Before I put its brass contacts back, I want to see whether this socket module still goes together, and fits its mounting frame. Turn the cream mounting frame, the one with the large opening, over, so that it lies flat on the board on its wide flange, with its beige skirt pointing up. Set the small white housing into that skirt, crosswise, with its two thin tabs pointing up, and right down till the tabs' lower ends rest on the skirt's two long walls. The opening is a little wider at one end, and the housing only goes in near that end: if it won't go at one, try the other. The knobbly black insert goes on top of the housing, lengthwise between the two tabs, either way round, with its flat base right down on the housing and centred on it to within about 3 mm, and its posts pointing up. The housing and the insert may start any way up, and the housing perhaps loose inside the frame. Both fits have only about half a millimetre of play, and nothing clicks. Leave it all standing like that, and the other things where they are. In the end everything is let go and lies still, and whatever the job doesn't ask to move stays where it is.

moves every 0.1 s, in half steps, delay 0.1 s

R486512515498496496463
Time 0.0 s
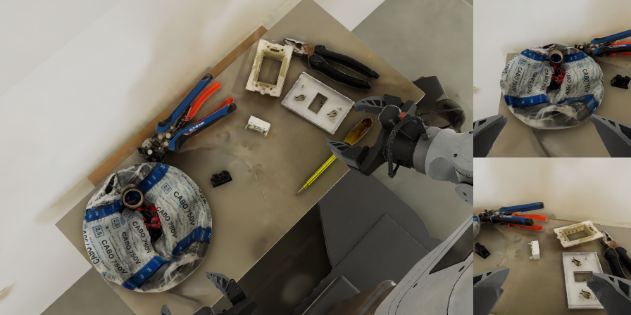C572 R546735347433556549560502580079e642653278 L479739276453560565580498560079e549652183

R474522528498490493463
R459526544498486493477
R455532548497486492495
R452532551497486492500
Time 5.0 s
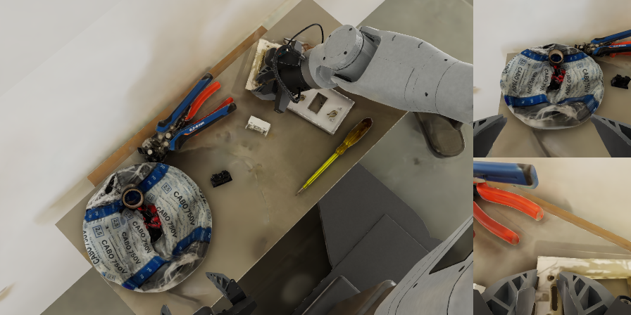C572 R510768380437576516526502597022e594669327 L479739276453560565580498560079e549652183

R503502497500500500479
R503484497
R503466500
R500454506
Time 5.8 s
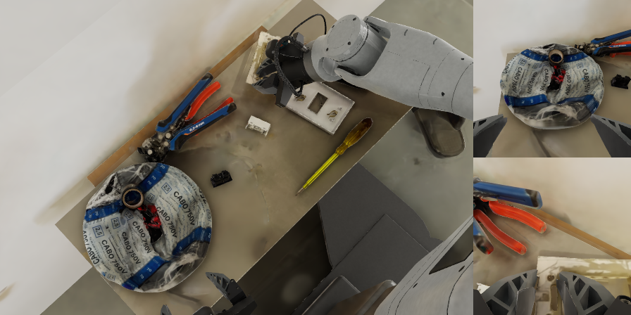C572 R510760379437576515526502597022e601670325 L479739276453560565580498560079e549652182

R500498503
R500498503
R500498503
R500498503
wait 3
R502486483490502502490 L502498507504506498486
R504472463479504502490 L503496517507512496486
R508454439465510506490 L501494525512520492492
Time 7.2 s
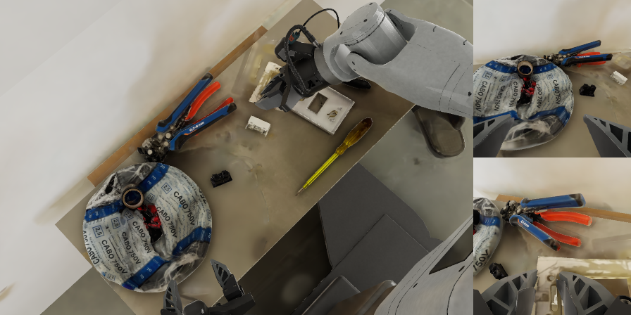C572 R511747361433574491535542584022e609671319 L482737284473552581590483540065e538654181

R475456430444516511490 L500492535517528491500
R473460432444516511490 L501492537519526491500
R471460432441516511490 L503494535519526491500
R469462433439516509490 L503494535517528491500
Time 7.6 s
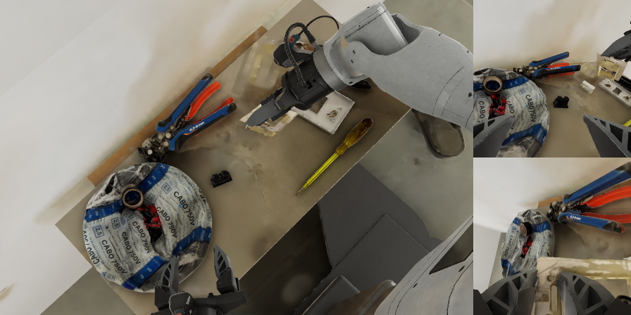C572 R506737346426560470539574554022e606672314 L484735291495541591594472518065e527659184

R469464433441518508490e524492525 L501492537517528491500
R476474432441514505490 L503492538518526489500
R472474427437514507490 L503494538518526489500
R464486439441512505490 L501494537518528492500
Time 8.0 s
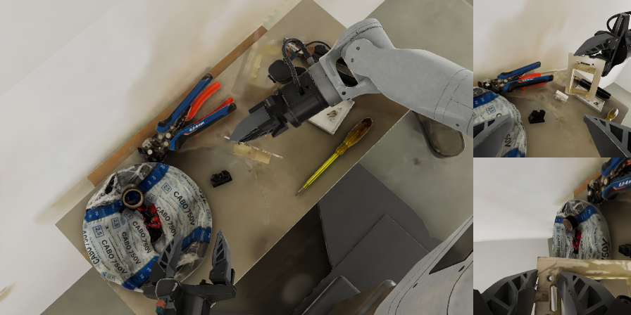C572 R499728333417537459536593511022e606672315 L486733299517527595593463494065e516664192

R456490451445512506490 L500492538518528492500
R442498460444512508490 L501492540518526489500
R434506466441514508490 L501492540518526489500
R457506482468506503490 L498496526511514494500
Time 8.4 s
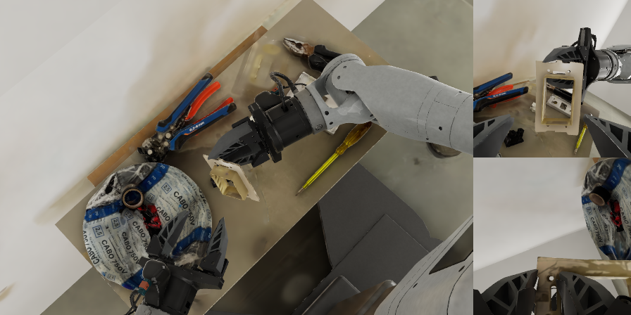C572 R489726325411513457529590467022e600672316 L487731306538512592586460470065e507669205

R484504488493498499490 L493500513
R496498499
hold
hold
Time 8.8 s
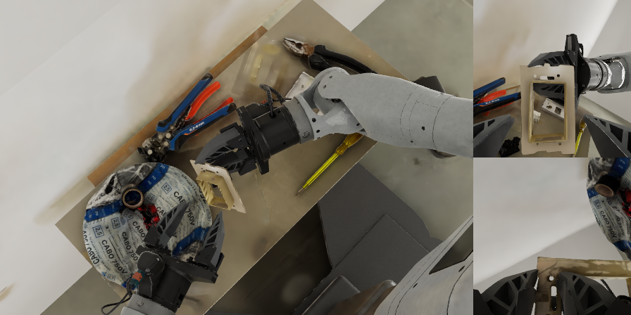C572 R485726323410509457528587459022e595672318 L486730308541509591584459466065e503670212

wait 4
L505498515
L510498528
L511498532500498500500
L508498524
L508500518
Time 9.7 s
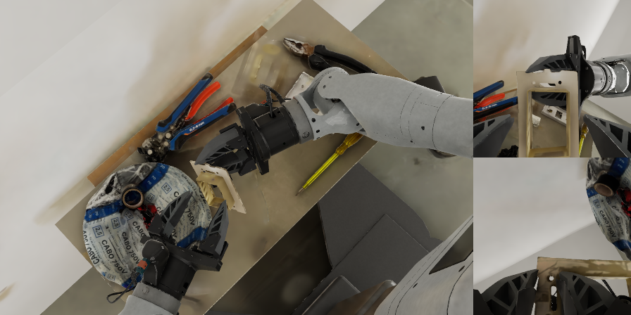C572 R485727323410509457528587459022e595672318 L488730313540509591585459466065e504671213

L506502514
L505502513
L505502510
L505502510
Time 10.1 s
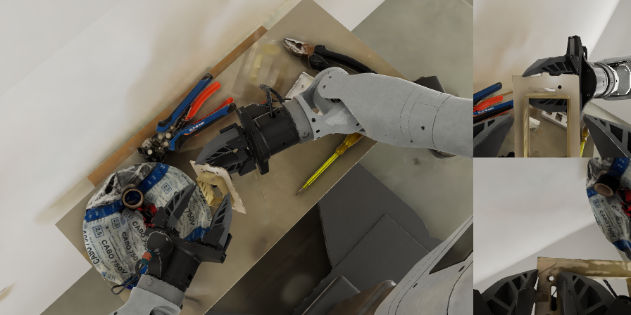C572 R485727323410509457528587459022e595672318 L489730316540508591585459466065e504671215

L505502510
L502502510
L500502506
L502502504
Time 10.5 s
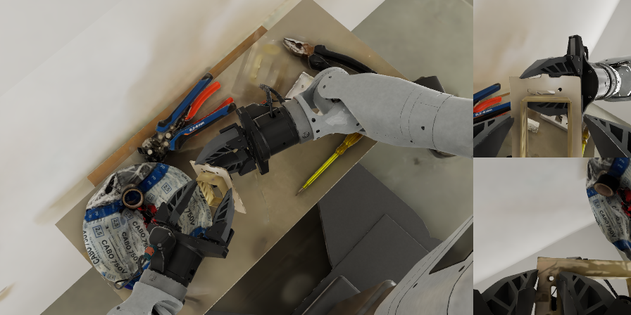C572 R485727323410509457528587459022e595672318 L490730318541508591585459466065e505671216

L501502501499498499460
L501502501500500500460
L500502500500500500460
L500500500500500500460
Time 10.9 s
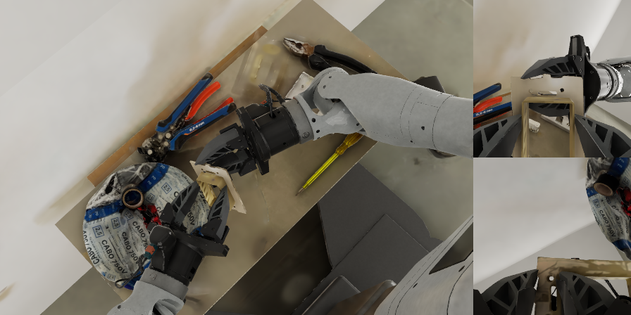C572 R485727323410509457528587459022e595672318 L490730318540509591585459467046e505671216

L500500500500500500460
L500500500500500500460
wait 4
R500500500500500500525
R500500500500500500525
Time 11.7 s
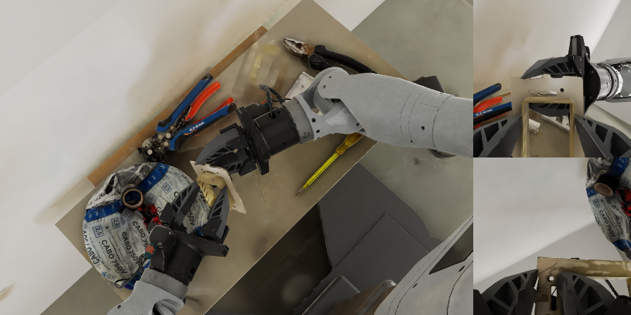C572 R485727323410509457528587459024e595672318 L490730318540508591585459467045e505671216

R500500500500500500519
hold
hold
hold
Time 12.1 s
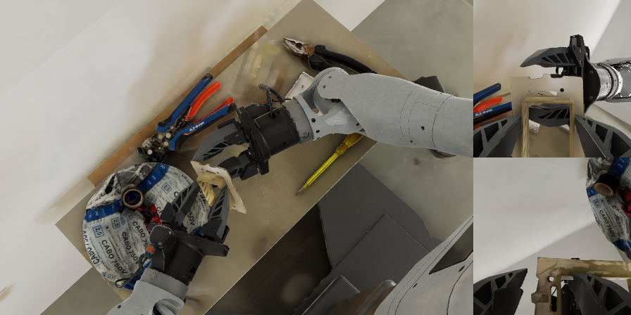C572 R485727323410509457528587459045e595672318 L490730318540508591585459467045e505671216

hold
R513500507 L497500492
R527498512 L494500486
R550486525511498497500 L506472479490500505490
R563474532522496494500 L520444475483498509490
R564460540541494489500e609466541 L547424481475500515490
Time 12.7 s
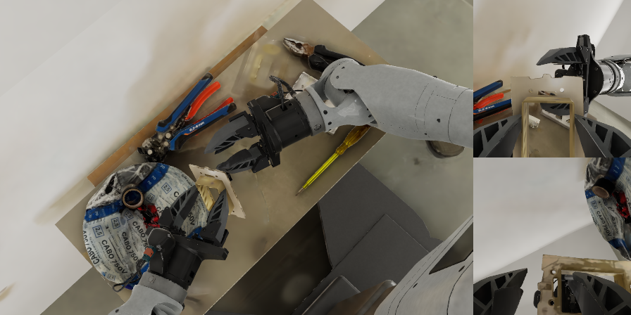C572 R492724326411512457530588464045e603671321 L490727315539514591586458470045e506670209

R558454540553492484500e612450558 L562420489467502518490
R559470530557486482500 L562442501465504522490
R556490531557486482500 L556474511461502524490
R555506538557488482500 L552500521460500523490
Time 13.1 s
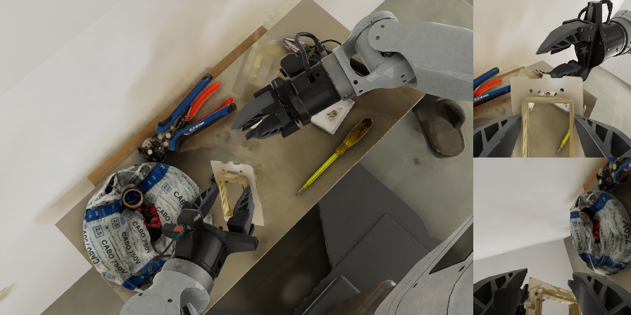C572 R503718335416538461541591501045e622663329 L500717314535544583591464481045e510664193

R552512541559488484500e551452534 L549512527461502521490
R554522539557488482500e544454530 L544524532461502521490
R555528535556488481500 L540532537461502521490
R554532536555490482500 L537546540461502521490
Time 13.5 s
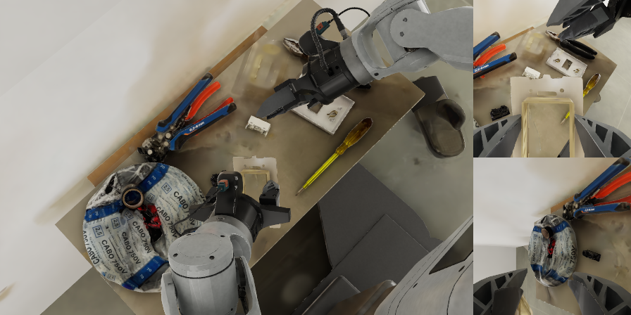C572 R514721345425562478550576542045e631654334 L508723318524573564597475491045e510667199

R555534535555488482500 L529564530457500523490
R535522516532492489500 L524534527476502514490
R532528516532494489500 L508568521465504520490e357468607
R544544535549492485500 L507598528456504524490e399474652
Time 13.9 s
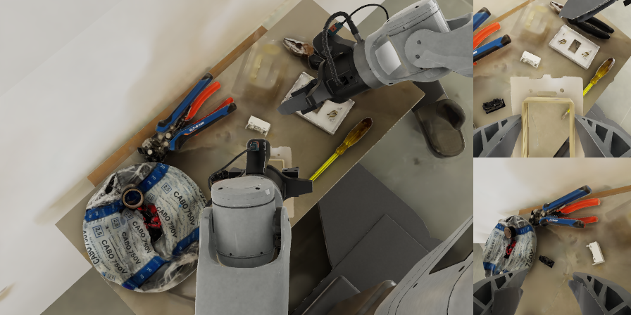C572 R522727352433574497553552567045e636649336 L514730325517586549598483496045e500669215

R554566533552490483500 L494624533456504527490e453484656
R555582532553490481500 L486622539467504524490e499492642
R549598527547492481500 L484610532477500516490
R543604521542492484500 L485606527479500513490
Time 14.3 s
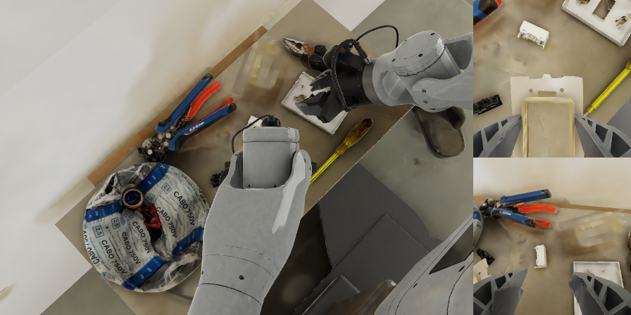C572 R532740361441577524552514584045e637649335 L515753332505597526600495498045e492667241

R524564512522496491500 L488584516486500509490
R508524497e497512486 L489562503492500506490
Re501506490 L490534496e501490528
L496510499e493492513
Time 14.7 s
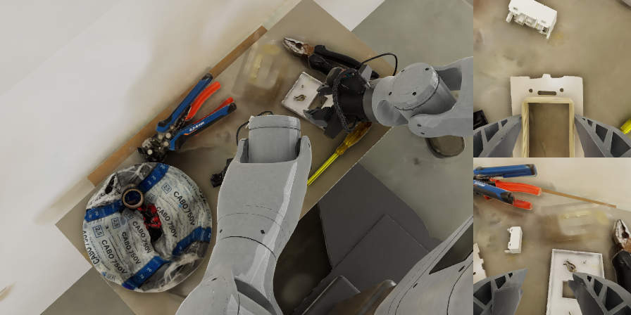C572 R536751363444576533550499586045e634654332 L514768335501598517600499498045e498665255

L490500502
L496502499
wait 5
L499504501
L499508501
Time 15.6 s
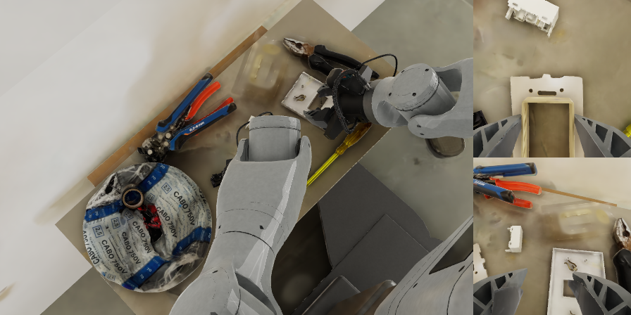C572 R536751363445576533550499586045e634654331 L513769334500599517600501498045e498664257

L501506501
L501508501
L500500500
L500500500
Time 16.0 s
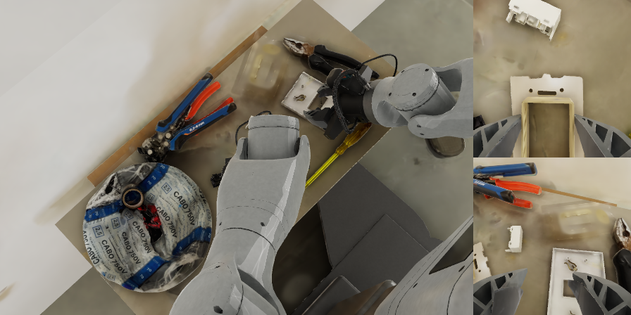C572 R536751363445576533550499586045e634654331 L513769336500598517600501498045e498664258

hold
hold
L501500499501500499514
L501500499501500499514
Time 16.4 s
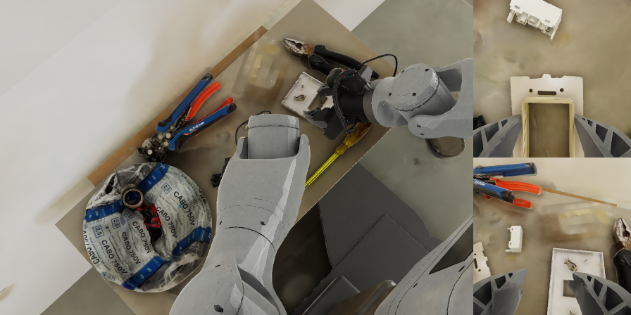C572 R536751363445576533550499586045e634654331 L513769336500598517600501498046e498664258

L501502499500500500512
hold
hold
hold
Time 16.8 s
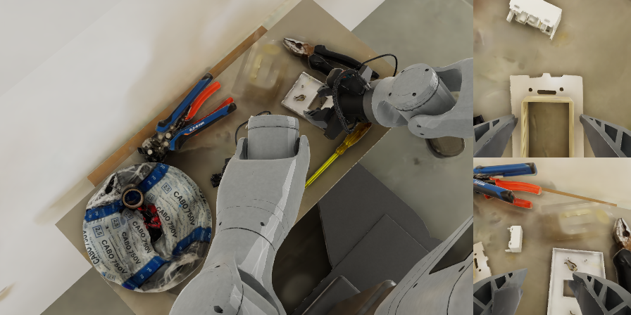C572 R536751363445576533550499586045e634654331 L513770335500598517600501498058e498664258

hold
L501484499
L500468497
L501448496
L501436493
L503458497e475494485
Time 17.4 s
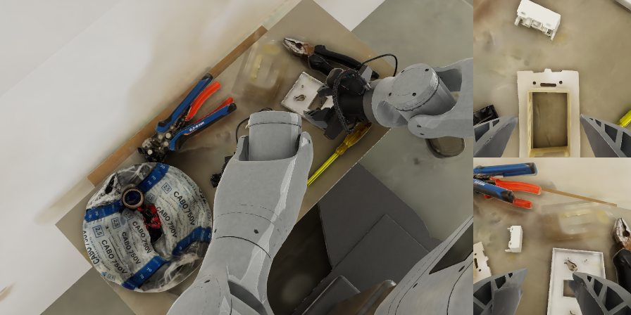C572 R536751363445576533550499586045e634654331 L513762334499599517600501498058e495664254

L503486503e483492501
L493498502
L496500502
L496500502
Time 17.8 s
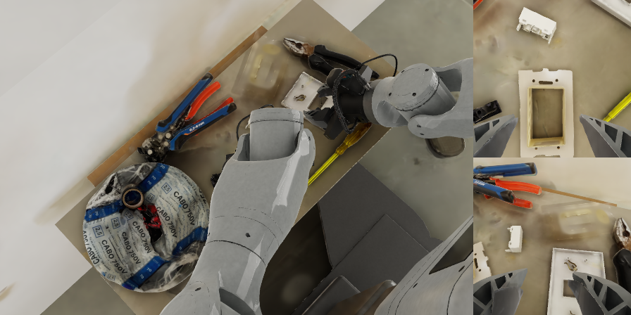C572 R536751363445576533550499586045e634654331 L514759334500598518600500498058e493664253

hold
hold
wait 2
R474512495497498494500 L494494489
R449524491494494489500 L489490479
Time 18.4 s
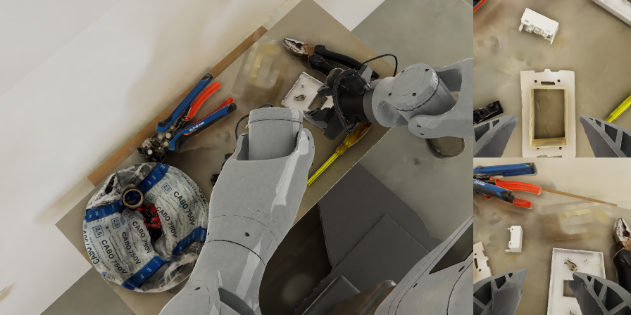C572 R536752363446577532550499587045e633655331 L513758334500598518600501498058e492664252

R426524491493494490500 L485488475
R448514498497496494500 L491490483e469484493
R446514496497496494500 L485484472e457478485
R442526492494494489500 L469476460
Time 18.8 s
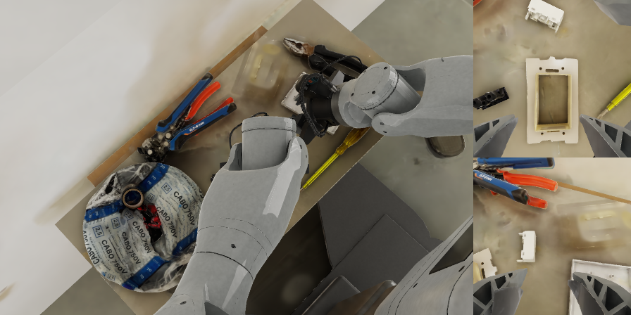C572 R526757361450583527547499588045e622661331 L511756329500598517600500499058e487662248

R425524490493494490500 L467474453
R448514498496496493500 L482480470
R476502502 L480478465e458472475
R496500504 L476474453e448462468
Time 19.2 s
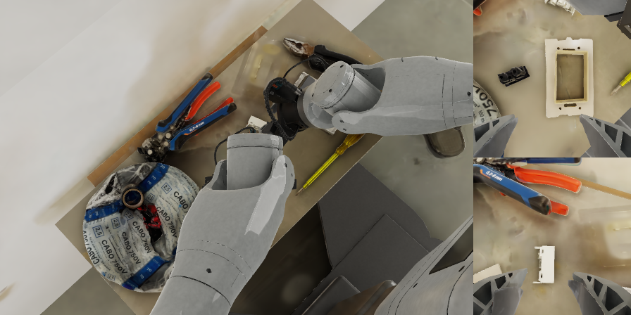C572 R515761359455587522544500590045e611665332 L505752321500598517600500498058e480659240

L463474452
L485482472
L488486478
L486484476e469466493
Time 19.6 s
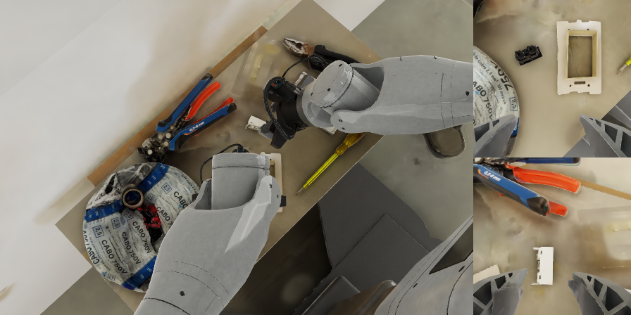C572 R515761359455587522544500590045e610665332 L500748313500598518600501498058e472653234

L485486475e465460497
L482488481
L488492483
L494492489
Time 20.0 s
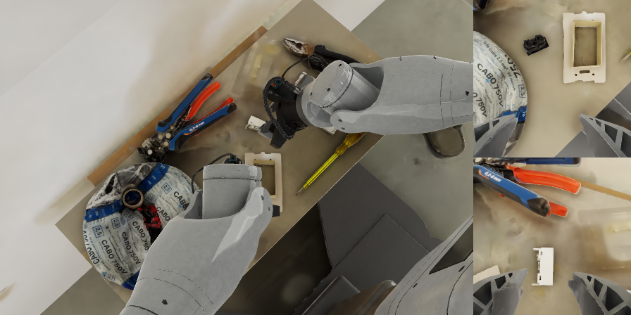C572 R515761359455587522544500590045e610665332 L497746309500598517600501498058e467648233

L495492490e483478503
L495494490e481474509
L491494492
L496496493
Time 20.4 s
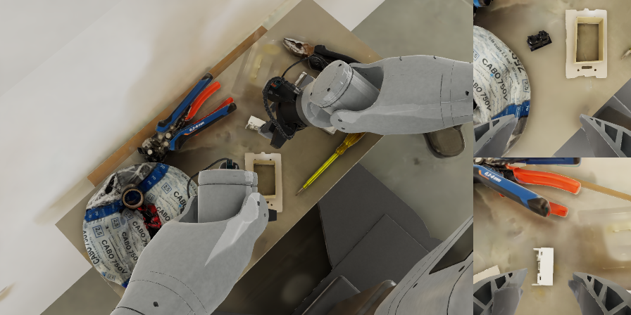C572 R515761359455587522544500590045e610665332 L496744307500598518600501498058e465645232

L497496492
L498496493
Le490484507
Le492486512
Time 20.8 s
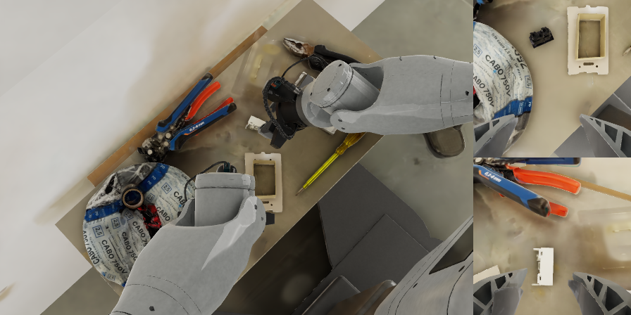C572 R515761359455587522544500590045e610665332 L496744305500598517600501498058e464643231

hold
hold
L504500501
hold
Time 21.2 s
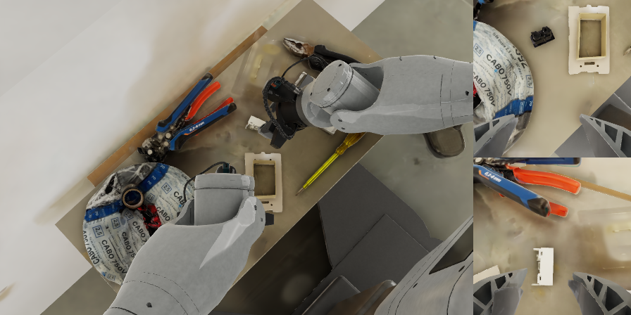C572 R515761359455587522544500590045e610665332 L495744305499598517600501498058e463642232

hold
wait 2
R494514500
R490526499501498499500
R489528498
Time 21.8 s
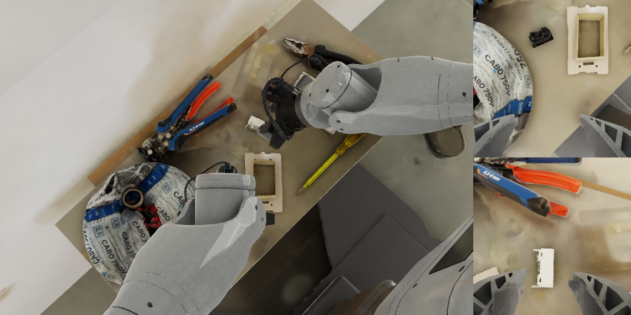C572 R514763359455587522543500590045e609666332 L496744305500598517600501498058e463642233

R490522499
R493518502
R494514503
R494510503
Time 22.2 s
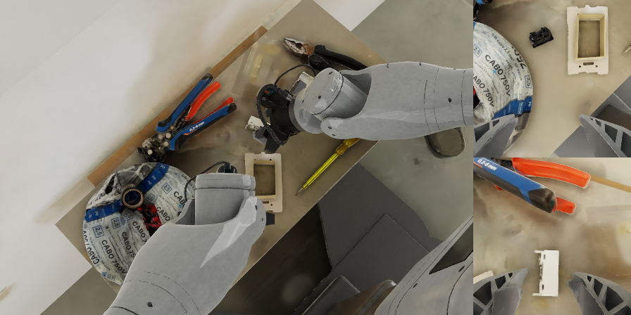C572 R513767359455587522543499590045e605667331 L496744305500598518600501498058e463642233

R494510503
R494510503
R494508503
R494508503
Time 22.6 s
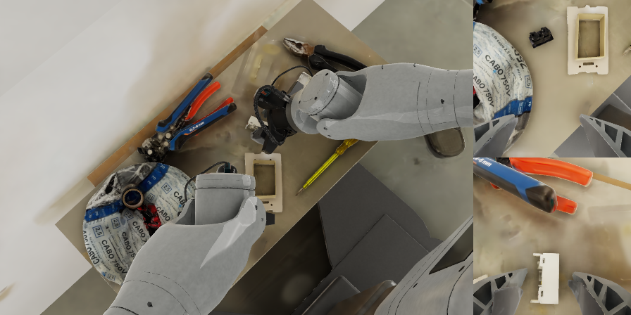C572 R512770359456587522543499590045e602667331 L496744305500598518600501498058e463642233

R496506502
hold
hold
hold
